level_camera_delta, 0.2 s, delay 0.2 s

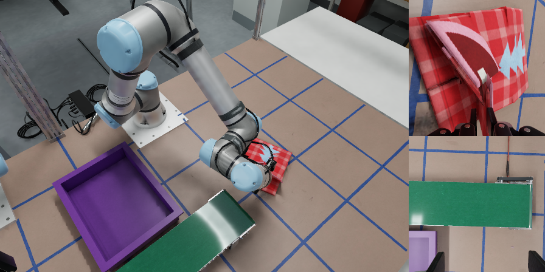R -384 577 76, 8 99 -12, -76 -2 -65, 88. L 226 888 515, 40 79 47, 51 -62 60, 15. Camera 956, 0 79 62, 100 0 0

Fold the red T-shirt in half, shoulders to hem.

R500500500 L499470498498500502515
